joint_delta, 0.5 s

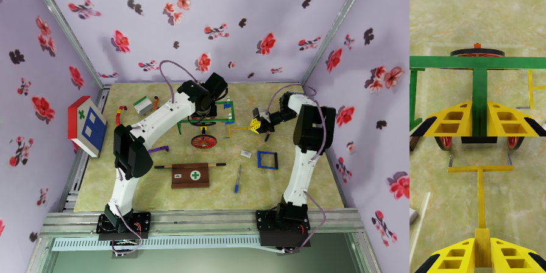R joints -8 133 97 -68 -52 -109, 406 -240 51, -2 80 -60, 100 4 2, 14. L joints -46 124 124 -67 -20 -41, 398 -5 189, 49 -1 -87, 0 -100 2, 12. Camera -106 -5 847, 50 -1 -86, -1 -100 0

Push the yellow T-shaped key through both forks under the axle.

R495495495491485503486 L502506501504489500488
